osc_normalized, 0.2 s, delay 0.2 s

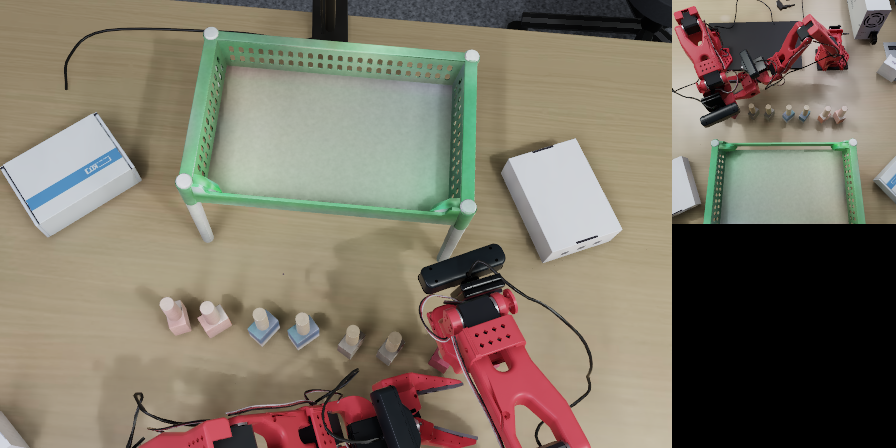R 173 -120 57, -1 -1 -100, -93 -36 2, 14. L 115 -134 39, 34 -89 -31, 94 34 6, 53. Camera 4 7 831, 36 1 -93, 6 -100 2

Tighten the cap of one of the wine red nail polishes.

[0.000, 0.000, 0.000, 0.002, -0.005, 0.007, 1.00, 0.000, -0.001, 0.005, 0.005, 0.002, -0.005, 0.07]
